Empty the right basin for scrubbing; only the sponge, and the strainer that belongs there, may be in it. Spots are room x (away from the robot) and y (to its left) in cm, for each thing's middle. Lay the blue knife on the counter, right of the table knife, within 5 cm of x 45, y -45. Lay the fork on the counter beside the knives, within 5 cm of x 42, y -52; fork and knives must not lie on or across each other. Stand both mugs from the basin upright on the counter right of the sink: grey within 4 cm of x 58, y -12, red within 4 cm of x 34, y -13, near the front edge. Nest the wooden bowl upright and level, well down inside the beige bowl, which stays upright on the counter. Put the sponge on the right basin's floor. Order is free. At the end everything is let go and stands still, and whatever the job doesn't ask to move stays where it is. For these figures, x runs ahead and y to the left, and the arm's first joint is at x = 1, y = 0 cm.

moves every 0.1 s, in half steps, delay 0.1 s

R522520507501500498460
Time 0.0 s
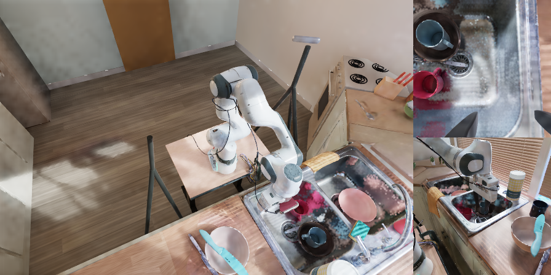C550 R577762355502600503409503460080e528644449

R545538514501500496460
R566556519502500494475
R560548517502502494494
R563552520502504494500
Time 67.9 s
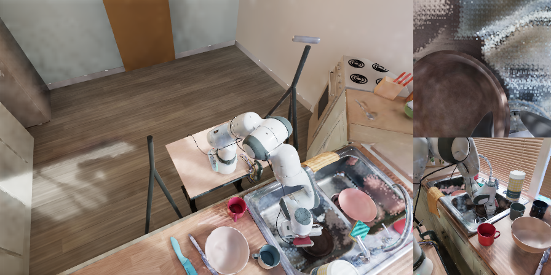C550 R621819334526597500403526501040e559672393

hold
hold
R500500500499502502461
R500500500499502502461
R500500500499502502476
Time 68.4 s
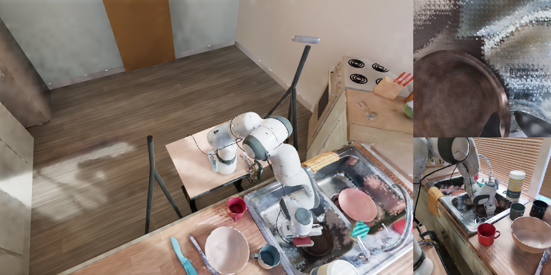C550 R621819334526597500403526501017e559672393

R500500500499502502492
R500502500499500502492
R499502502499500502492
hold
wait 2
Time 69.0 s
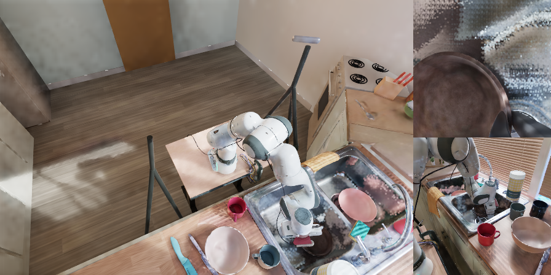C550 R621819334526597500403526501009e559672394

hold
R499504502
R499504502
R499504502
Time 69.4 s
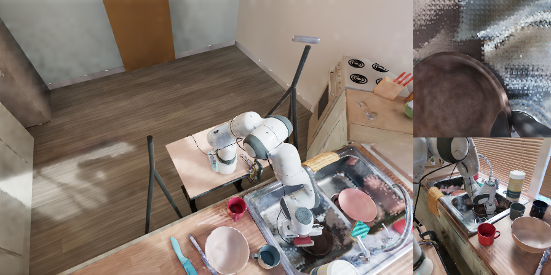C550 R621818334526597500403526501009e559672394

R500504500
R500460500
R500414500
R481376496
R463346492
R434338485501496498492
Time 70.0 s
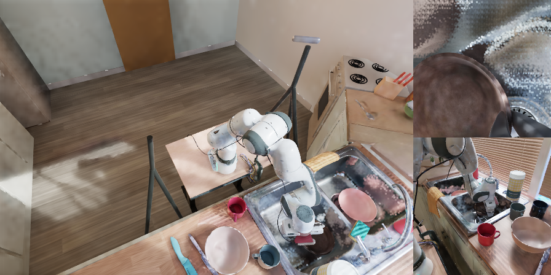C550 R621811334525597499403525501009e557667398

R412344481
R396358479502494501492
R385370476500490500492
R385378474499488502492
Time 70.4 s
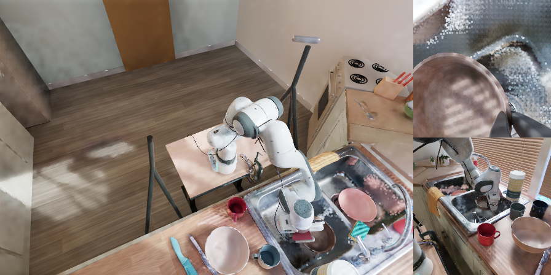C550 R610791332526597500403526503009e548656410

R388380473499488502492
R390378473499488502492
R392376474497488500492
R390376473497488500492
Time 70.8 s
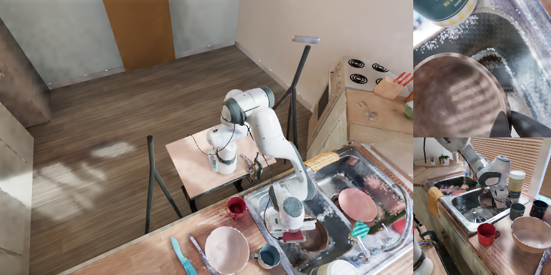C550 R594775329526597501403526501009e539650420

R389376472497488500492
R389376472497488500492
R390374467497488500492
R386378462496488502492
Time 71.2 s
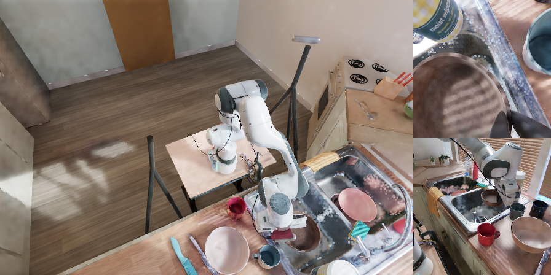C550 R578760327526596502404526498009e533646429

R380384457496488502492
R384406458498488503492
R388426459498488503492
R396442459498488503492
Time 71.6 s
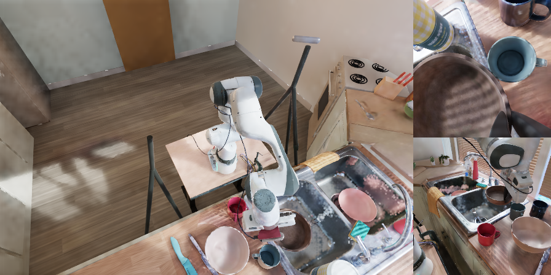C550 R562747323527596502404527496009e528645435

R397456460499488502492
R397464460499488502492
R393470460500488503492
R392478457499490504492
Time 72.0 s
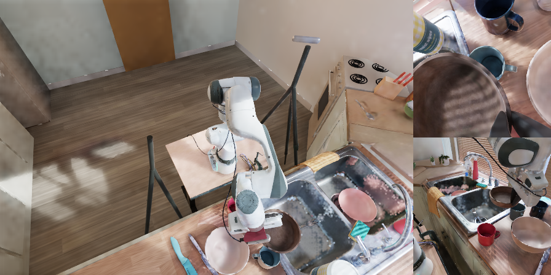C550 R546743321527596502404527493009e526645434

R392486454499490504492
R390492453499490504492
R390494453502488504492
R388492453502488504492
